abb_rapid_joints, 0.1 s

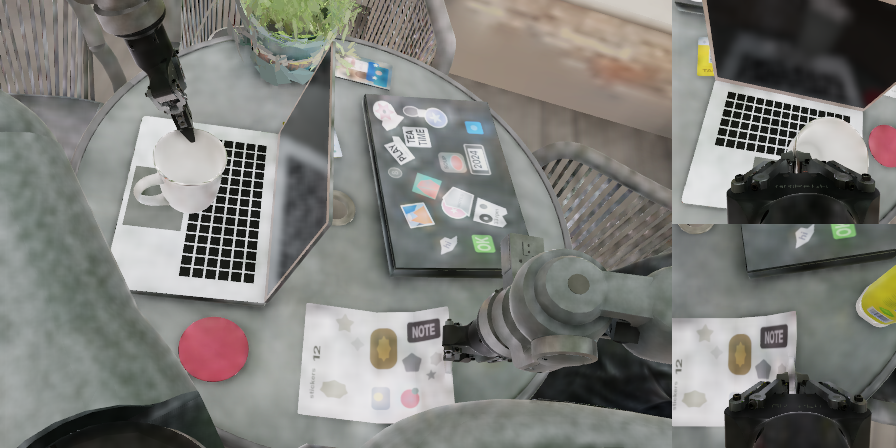R joints 4 47 -73 124 139 -5 77, 330 -107 63, 21 0 -98, 2 -100 0, 8. L joints 142 52 -62 -56 -69 7 69, 554 285 146, -11 -40 -91, -96 -21 20, 5. Camera -48 194 857, 57 -13 -81, 7 -97 21
T_ROB_R: MoveAbsJ [3.6,47.4,-73.1,123.6,139.5,-4.7,76.5], vmax, fine, tool0;
T_ROB_R: g_MoveTo 8.3;
T_ROB_L: MoveAbsJ [142.0,52.2,-61.8,-56.3,-69.1,6.6,68.7], vmax, fine, tool0;
T_ROB_L: g_MoveTo 5.1;

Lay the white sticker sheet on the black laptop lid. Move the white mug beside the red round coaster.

T_ROB_R: MoveAbsJ [3.7,47.5,-73.2,123.7,139.6,-4.5,76.4], vmax, fine, tool0;
T_ROB_R: g_MoveTo 0.0;
T_ROB_L: MoveAbsJ [141.9,52.1,-61.8,-56.3,-69.1,6.6,69.1], vmax, fine, tool0;
T_ROB_L: g_MoveTo 0.0;
